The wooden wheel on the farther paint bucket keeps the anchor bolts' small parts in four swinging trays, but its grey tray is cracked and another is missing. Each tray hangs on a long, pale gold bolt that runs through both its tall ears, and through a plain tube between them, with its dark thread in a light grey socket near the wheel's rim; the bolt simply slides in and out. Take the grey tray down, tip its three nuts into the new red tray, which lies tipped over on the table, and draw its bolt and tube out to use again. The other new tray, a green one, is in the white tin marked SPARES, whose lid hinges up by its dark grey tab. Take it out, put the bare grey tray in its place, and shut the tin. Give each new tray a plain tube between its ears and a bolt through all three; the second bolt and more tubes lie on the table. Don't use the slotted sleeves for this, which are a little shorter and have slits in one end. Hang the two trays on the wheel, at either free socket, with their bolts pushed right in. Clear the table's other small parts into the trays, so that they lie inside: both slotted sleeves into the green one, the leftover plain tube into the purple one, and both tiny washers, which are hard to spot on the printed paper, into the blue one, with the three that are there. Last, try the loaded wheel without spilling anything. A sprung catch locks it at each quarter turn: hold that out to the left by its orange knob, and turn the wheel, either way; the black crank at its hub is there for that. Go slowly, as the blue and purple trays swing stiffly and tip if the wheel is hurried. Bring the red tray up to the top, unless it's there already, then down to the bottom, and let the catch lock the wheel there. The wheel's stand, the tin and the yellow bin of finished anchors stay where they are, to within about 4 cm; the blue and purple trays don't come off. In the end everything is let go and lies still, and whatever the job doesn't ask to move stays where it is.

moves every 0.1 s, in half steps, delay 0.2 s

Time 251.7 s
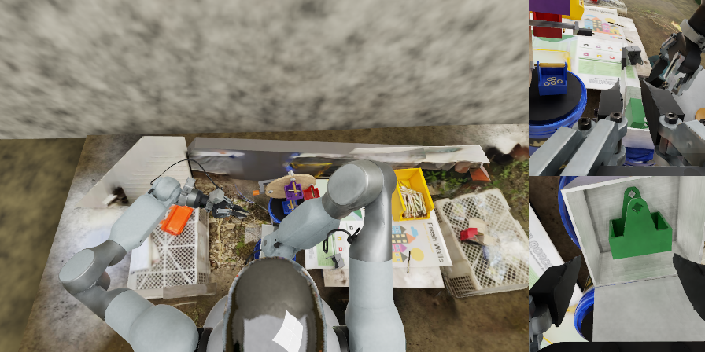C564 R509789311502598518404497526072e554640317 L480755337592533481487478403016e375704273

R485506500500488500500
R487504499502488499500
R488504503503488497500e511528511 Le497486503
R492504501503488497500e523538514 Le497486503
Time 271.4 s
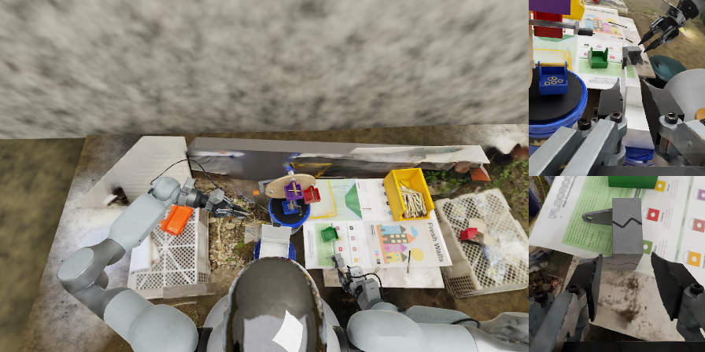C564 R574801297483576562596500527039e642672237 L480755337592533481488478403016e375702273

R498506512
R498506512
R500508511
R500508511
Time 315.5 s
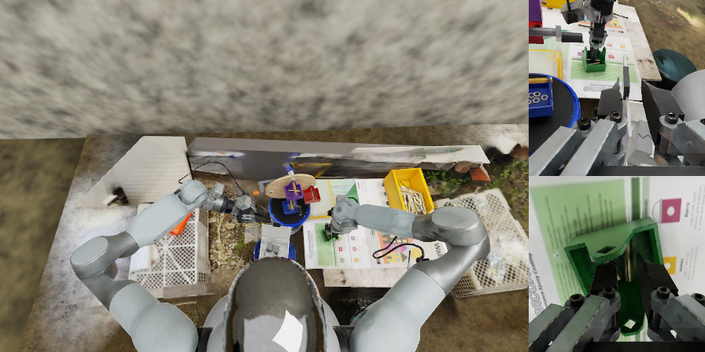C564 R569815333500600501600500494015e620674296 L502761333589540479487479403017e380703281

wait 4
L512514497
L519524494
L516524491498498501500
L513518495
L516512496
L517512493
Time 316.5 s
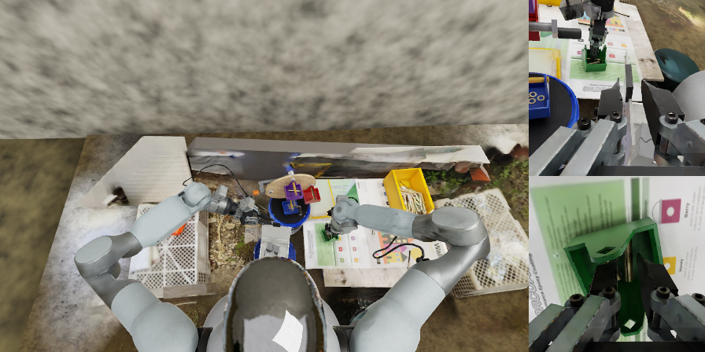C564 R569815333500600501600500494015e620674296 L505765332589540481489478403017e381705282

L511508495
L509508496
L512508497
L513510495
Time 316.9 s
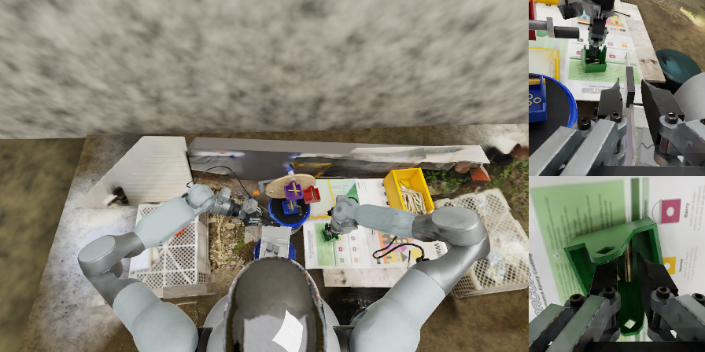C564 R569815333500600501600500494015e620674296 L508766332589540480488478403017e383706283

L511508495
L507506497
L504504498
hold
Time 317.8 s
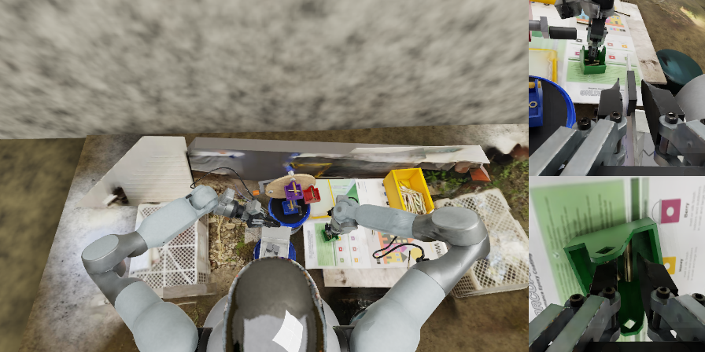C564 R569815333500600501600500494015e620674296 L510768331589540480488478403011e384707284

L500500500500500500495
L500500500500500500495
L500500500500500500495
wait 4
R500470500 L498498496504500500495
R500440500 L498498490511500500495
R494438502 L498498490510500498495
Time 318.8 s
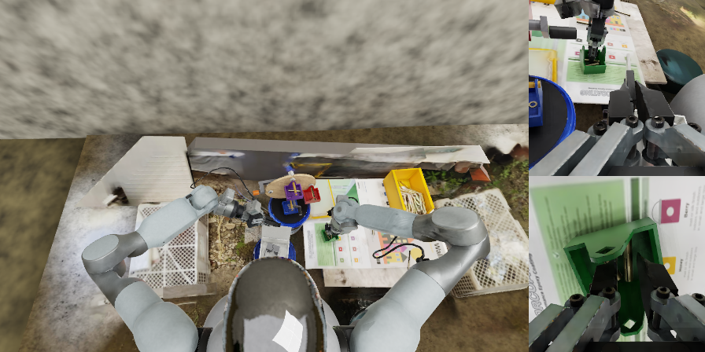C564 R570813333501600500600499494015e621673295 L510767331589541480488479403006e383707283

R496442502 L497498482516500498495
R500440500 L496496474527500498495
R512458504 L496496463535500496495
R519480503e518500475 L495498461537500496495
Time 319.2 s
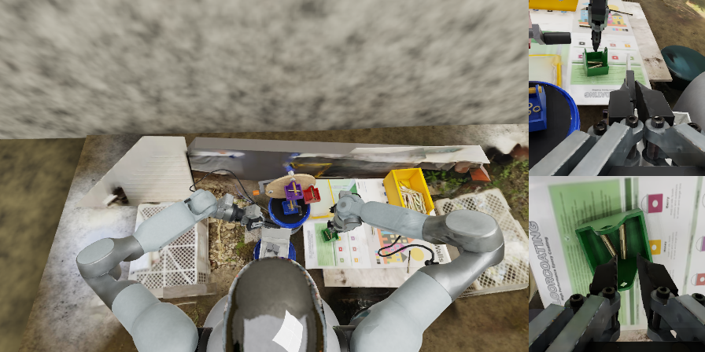C564 R571801333501600500600499494015e625668290 L510767327590541486488493401006e380706279

R544502502e522510469 L496500463531500496495
R562512505 L495502467527500498495
R571518505 L497504471525500498495
R572518503 L496504474523500497495
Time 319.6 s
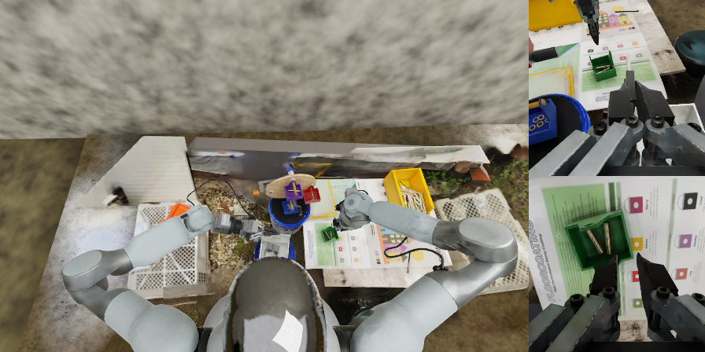C564 R578799334500600501600500495015e629667284 L509767321591541496488517402006e375704271

R574518502 L496506474523500497495
R577520503 L496508474524500496495
R550514501 L498504484514500498495e492504475
R550512501e500490496 L498506484513500499495
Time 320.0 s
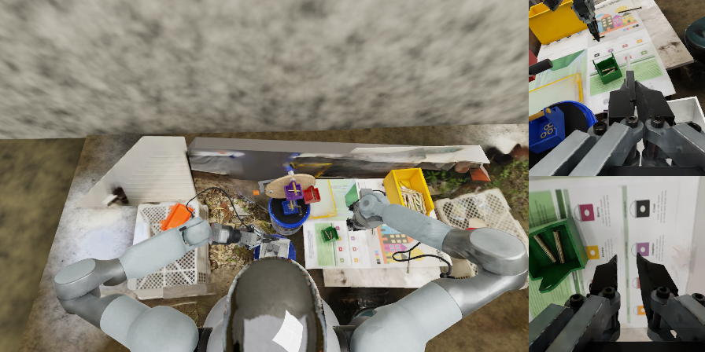C564 R590802334500600501600500495015e632668278 L509768316592540502488532406006e372703266

R560514504e500488496 L497508482521500498495
R582516505 L495510476524498496495
R554512504 L496506484514498498495
R551512503 L497508486513500499495
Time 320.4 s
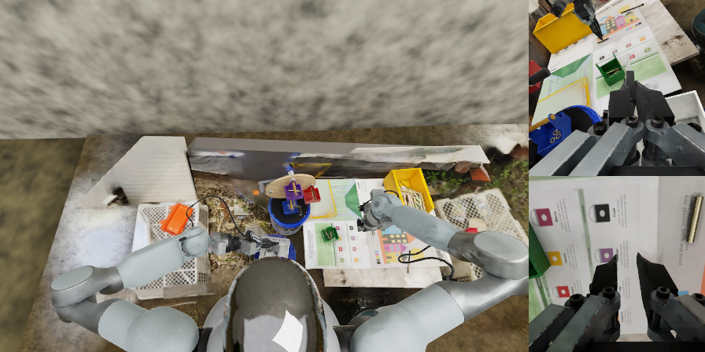C564 R603805335500600501600500495015e633667276 L508769312593537509489548413006e370703261

R560514504e497490503 L497512482521500498495
R581518502e496488506 L495514478523500497495
R556510505 L497508486513500499495
R524504505 L498514484519500499495
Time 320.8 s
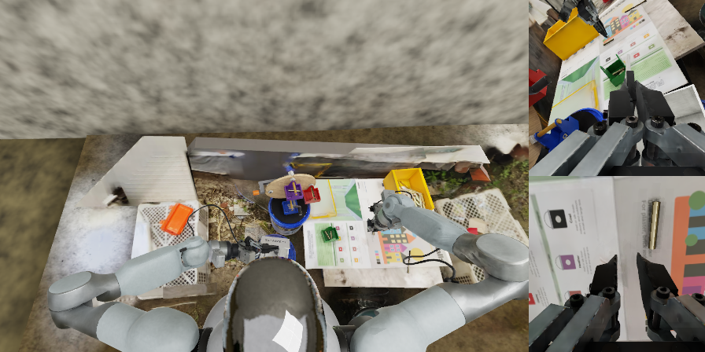C564 R614808335500600500600501495015e634667275 L508771309593534513490559420006e369703257

L496522474533500497495
Re483472526 L494526470536500494495
Re478466535 L495528472535500495495
R505498502 L496530476535500496495
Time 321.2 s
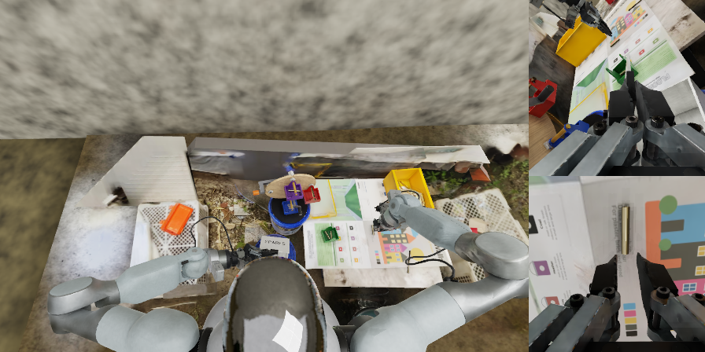C564 R616808335499600501600501494015e633665276 L507775305594528520492575434006e369705254

L496532476535498496495
Re481478523 L496536480535498496495e511536480
Re476472531 L497538482535500496495e515542483
R504498500 L497538486535500496495
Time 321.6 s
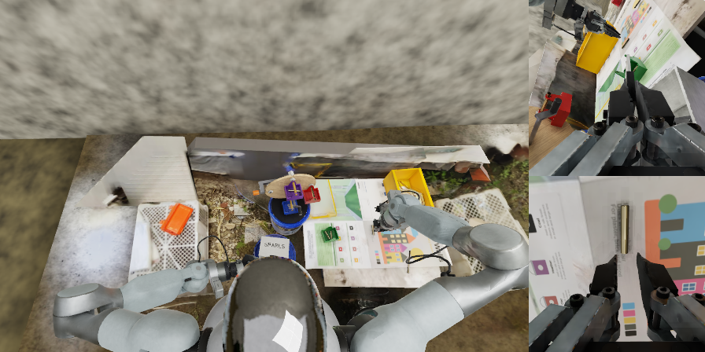C564 R617808335500600500600500494015e630662280 L507780300594520526494588454006e371709252

R504500498 L497536488533500495495
Re481482523 L498526494521500498495
Re475476530 L498522496516500498495
R504498500 L498520496519500499495
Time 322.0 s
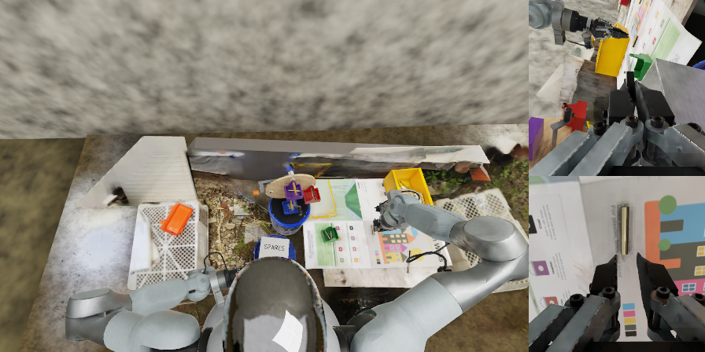C564 R616808335500600501600500494015e627658284 L507787298595510530497597477006e374718250

R504500498 L498520496517500500495
Re482486520 L498516496514500498495
Re476482525 L499514498510500498495
L500512500508500499495
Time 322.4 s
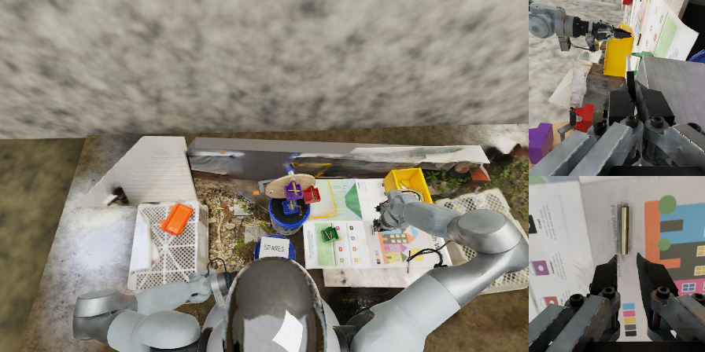C564 R617808335500600501600500494015e624656287 L506790297595505531498599490006e376721250

L499512498508500499495
L499512498510500498495
Re480488519 L499512498511500500495
Re477486522 L500508500506500500495
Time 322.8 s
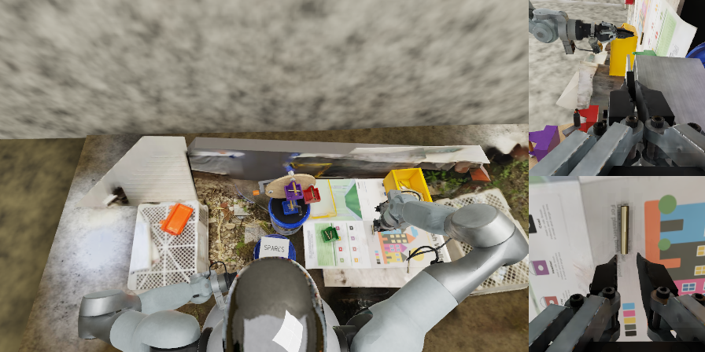C564 R617808335500600500600500494015e621654290 L506792297595502531499600496006e378724250

R504498500 L500504500
hold
hold
hold
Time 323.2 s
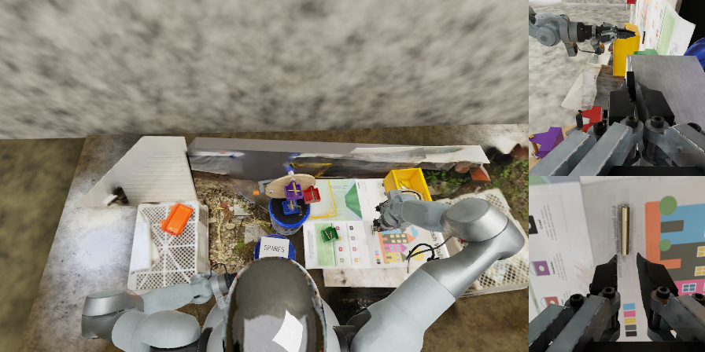C564 R617808335500600500600500494015e619652293 L506793297595501531499600500006e379725250

L500502500500500500514
L500502500500500500512
L500500500500500500510
hold
hold
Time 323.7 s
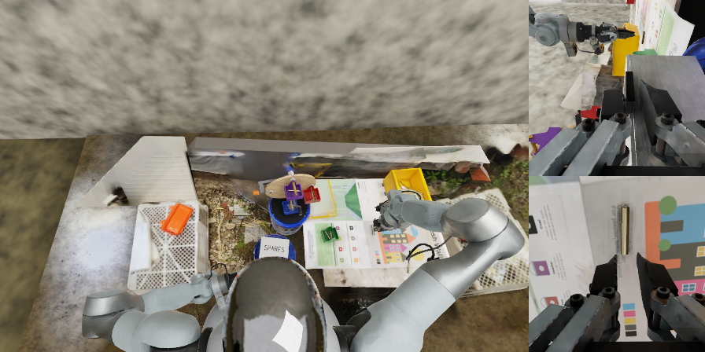C564 R617808336500600501600500494015e619652293 L506793297595501531499600500015e379726250

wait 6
R499514498
R499526498
R497530497
R497522499
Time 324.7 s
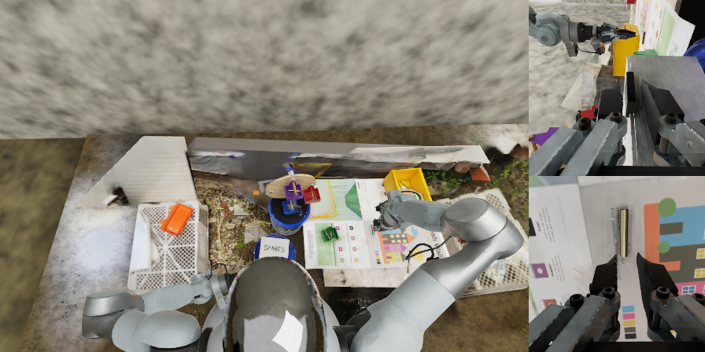C564 R617810335500600501600500494015e619654293 L507793297595501531499600500016e379726250

R498518501
R498516501e487508516
R498514501e487506516
R501512497
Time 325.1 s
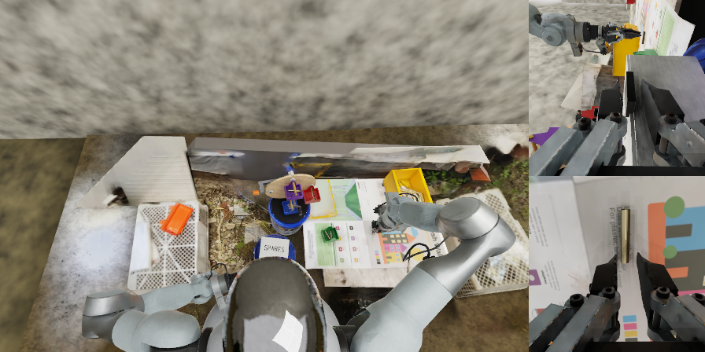C564 R617814336500600501600500494015e618656295 L506793297595501531499600500016e379726250

R502510495
R500510496
R500512500
R498508501
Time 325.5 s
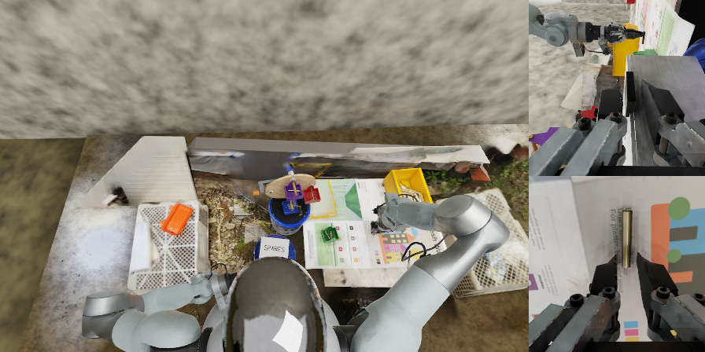C564 R617815335500600501600500494015e616657297 L506793297595501531499600500016e379726250

R498504501
hold
hold
hold
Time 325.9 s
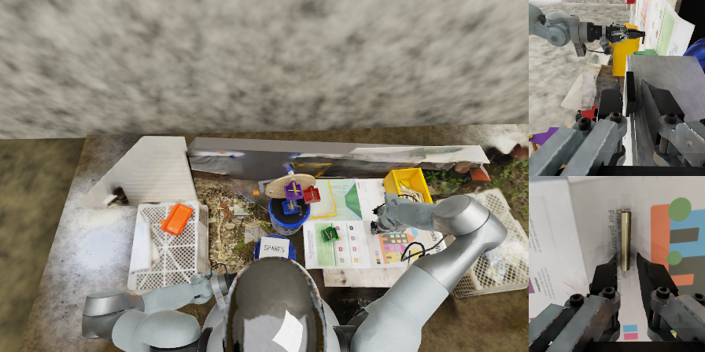C564 R617816335501600501600499494015e616658298 L506793297595501531499600500016e379726250

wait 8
R497502499500500500485
R497502499500500500485
R497500499500500500491
R499500498500500500494
R499500498500500500494
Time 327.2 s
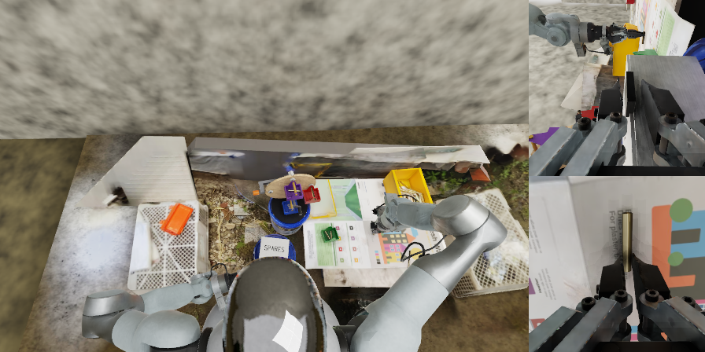C564 R617817336500600501600500494007e616658297 L506793297595501531499600500016e379725250

R499500498500500500494
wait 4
R497476499 L473500487
R497452499 L449500475
R487454501501498502494 L451498475499500503500
R479468496499496503494 L469490482498500505500
R456476488498494505494 L487466490498502505500
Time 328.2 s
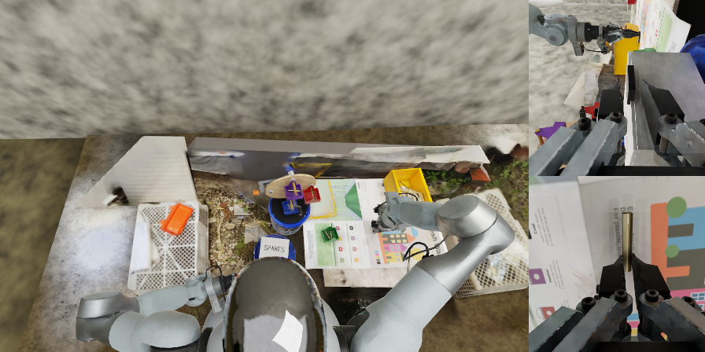C564 R616810336500600501600500494007e617654295 L499793293595501531499600500016e376721248

R440474490498490505494 L496454495497502508500
R433476490499490507494 L502448499499502507500
R432476491500490506494 L507450501499502507500
R431476489500490506494 L511456506499502507500
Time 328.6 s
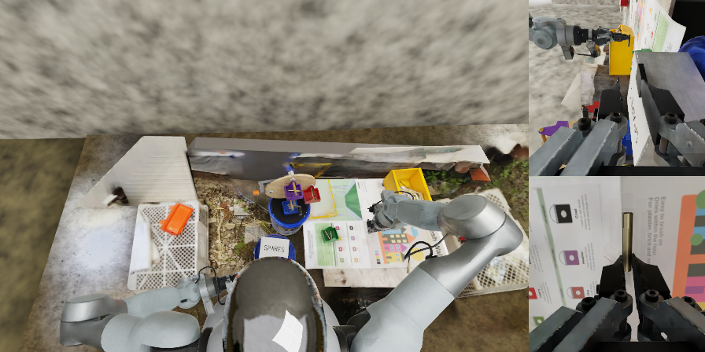C564 R605805334496600500600504499007e616649294 L497786292595508530493600498016e371713246

R425474490499490509494 L514456507500502504500
R453484496500494504494 L509470505
R455484495500494504494 L512484508499502503500
R441480494499492507494 L518492512498502505500
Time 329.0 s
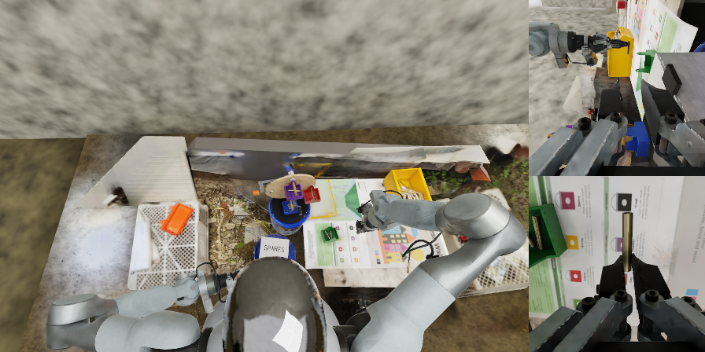C564 R594802332492600500600508505007e615645294 L498780293595512529489599497016e369707246

R426474493499490509494 L523484519500500504500
R453484496500494504494e477482514 L515488511
R454484493500494504494e474480515 L526494517500502504500
R446480490498492505494 L540504529499502507500
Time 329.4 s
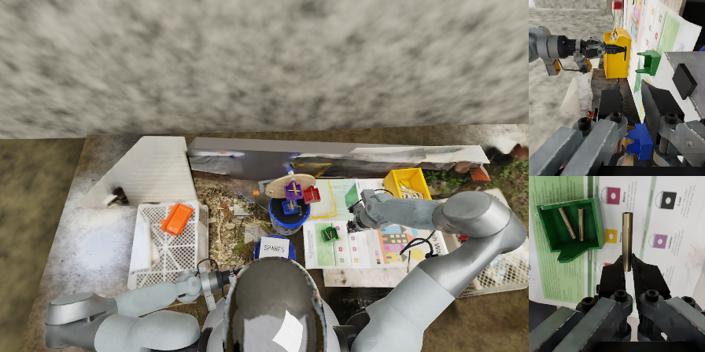C564 R583798331488599499599512509007e613643294 L501778295595515528485599496016e369707247

R430476487499490507494 L552498537500502504500
R455484495500494504494 L532500521
R455484495500494504494 L537502526500502504500e515528509
R444480495500492506494 L549508536497502510500e523540519
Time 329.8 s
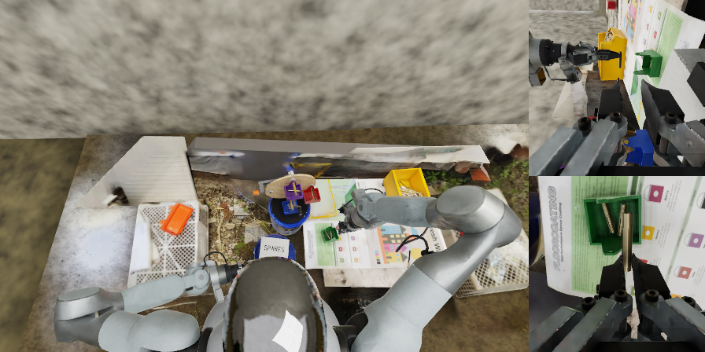C564 R573794329484599498598516514007e609639296 L508779299595519526481598495016e371711250

R427474491499490509494e469480513 L564502545499502507500
R454484493500494504494e471482514 L539500527
R484494498 L537502528500502504500
L547512537497502510500
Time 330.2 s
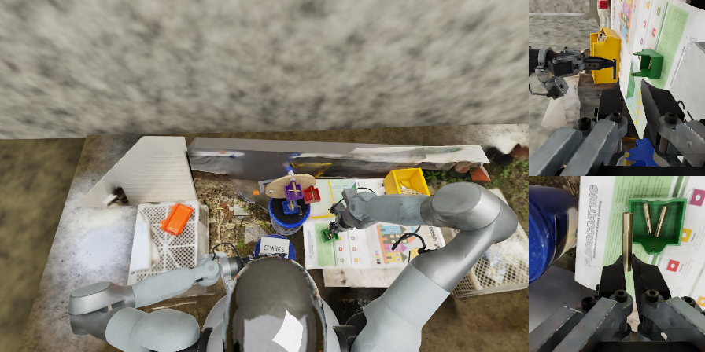C564 R561790328480598497596521519007e605637298 L519779306594524524476597495016e376719255

L562502546499502509500
L536502531
Re481492508 L535504529500500504500
Re480490508 L547512537497502510500
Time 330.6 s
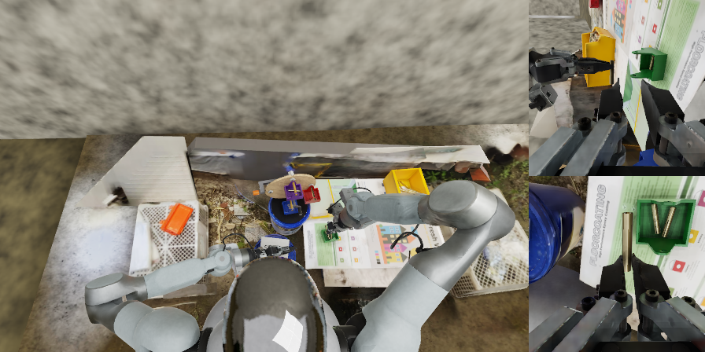C564 R561790328480598496596520519007e603636299 L528781312593530523471595494016e382725262

L564504545499502509500
L538502534
L536508531498500505500
L547514537497502510500
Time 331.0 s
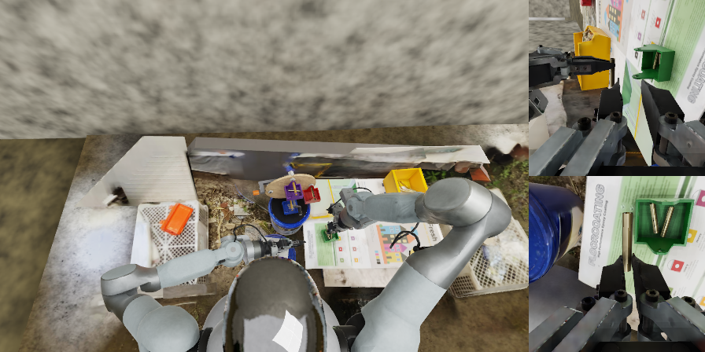C564 R561790328480598496596520519007e602635299 L538782319591535521466594493016e390730269

L560502542499502509500e557530539
Re485494506 L537504532e540522523
Re483494507 L528504525497500503500
L526510522498502505500
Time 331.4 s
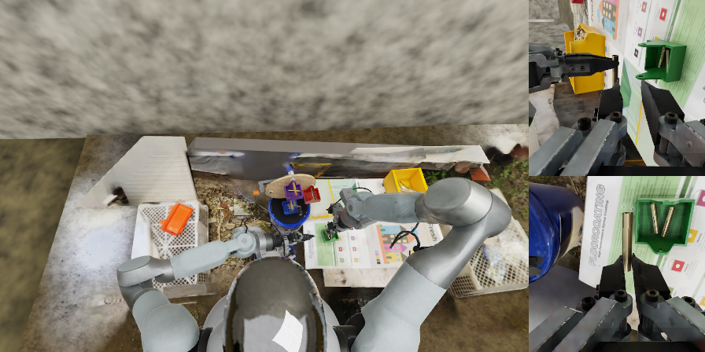C564 R561790328480598496596520519007e601635299 L546784324589540520460591492016e397733275

L531502524500502504500
L524504521
L518504517499500503500
L514504514
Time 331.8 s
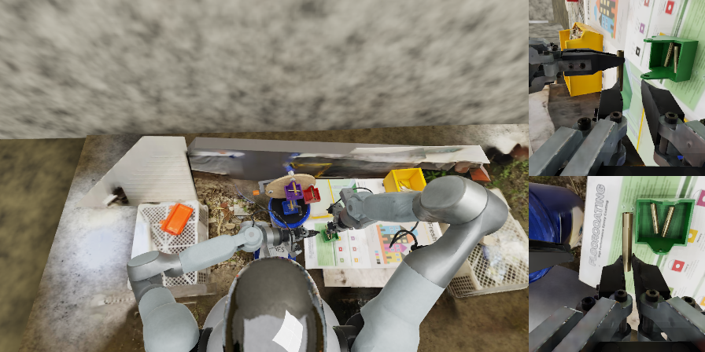C564 R561790328480598496596520519007e599634300 L552785329588543518457590492016e403735280

L513500510
L510500509499500503500
L508502510
L511500511
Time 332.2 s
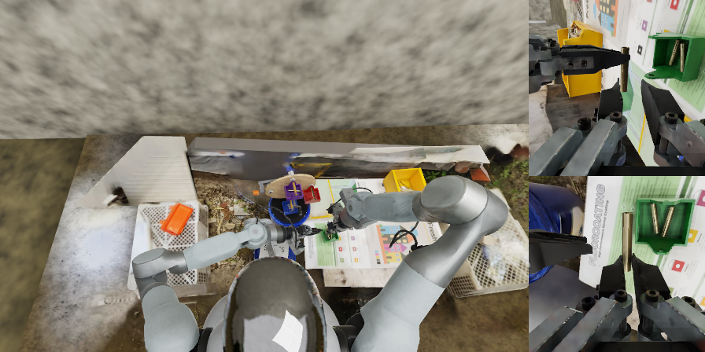C564 R561790328480598496596520519007e599634300 L554786330587545518456589491016e406736282

L510502509501500502500
L507500506
L504500505
hold
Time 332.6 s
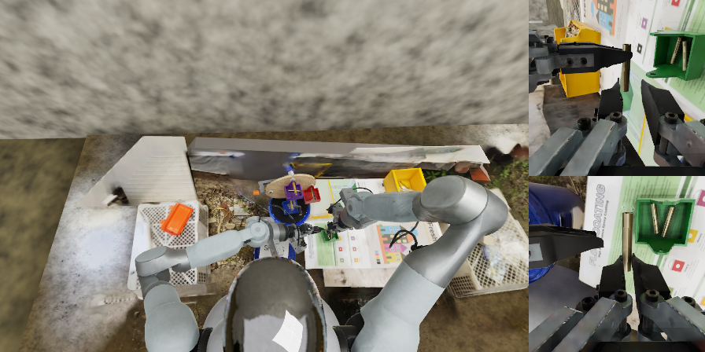C564 R561790328480598496596520519007e599634300 L555786332587546518455589491016e408736283

hold
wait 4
L512504502
L519508505
L520508507500502500500
